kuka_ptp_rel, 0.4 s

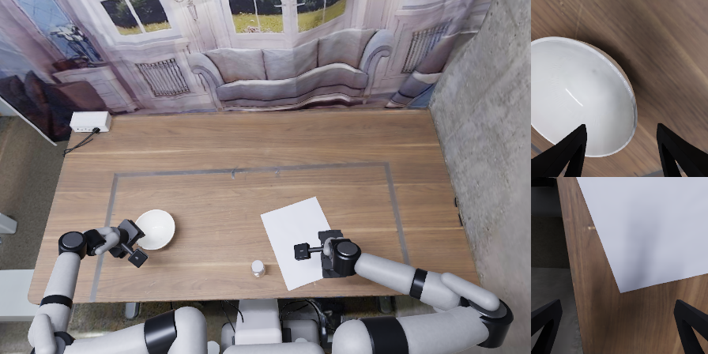R joints -54 74 -75 -142 -7 58 -59, 293 -184 140, -3 0 -100, 100 0 -3, 89. L joints 5 90 2 -100 -27 -48 -45, 390 422 95, 19 -19 -96, -68 69 -26, 56. Camera 37 5 1221, 45 -1 -89, -4 -100 -1

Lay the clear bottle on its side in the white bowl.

L: PTP_REL {A1 -2.84, A2 14.90, A3 -7.02, A4 -9.44, A5 6.51, A6 7.15, A7 7.98}
L: GRIP(85.7)
